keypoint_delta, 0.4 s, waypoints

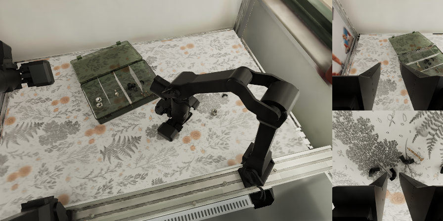R 44 698 371, 0 100 0, 58 0 82, 21. L -392 434 392, -16 67 73, 98 1 21, 35. Camera 716, 0 84 54, 100 0 0

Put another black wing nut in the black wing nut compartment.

R500505501502500502497500494 L500500500496500499504500501
